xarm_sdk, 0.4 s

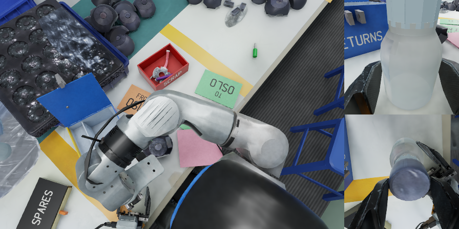R 179 75 122, -1 0 -100, -96 29 1, 42. L 177 79 37, 50 -87 -3, -87 -50 0, 55. Camera 102 10 690, 18 -25 -95, -82 -57 0
right.set_servo_cartesian([178.8, 74.7, 122.0, 179.7, -0.1, -107.1])
right.set_gripper_position(432)
left.set_servo_cartesian([177.0, 79.2, 37.4, -174.2, -88.4, -66.0])
left.set_gripper_position(567)

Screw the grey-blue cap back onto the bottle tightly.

right.set_servo_cartesian([179.6, 73.5, 111.0, 180.0, -0.1, -107.2])
right.set_gripper_position(314)
left.set_servo_cartesian([177.0, 79.3, 37.5, -174.1, -88.3, -65.9])
left.set_gripper_position(412)
